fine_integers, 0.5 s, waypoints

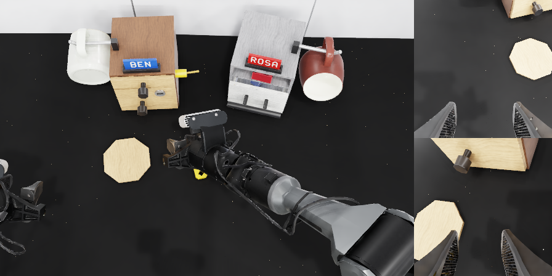R 366 33 74, 56 54 -63, 37 -84 -39, 35. L 248 292 184, 64 -13 -76, -22 -98 -1, 49. Camera 22 -14 884, 40 -1 -92, -2 -100 0
36634,3337,7447,-24286,-2947,-9266,3521,24764,29155,18381,28675,-3281,10653,4871

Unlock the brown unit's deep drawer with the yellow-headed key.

31548,429,4555,-24283,-1565,-13249,3010,24759,29155,18377,28670,-3264,10663,4780
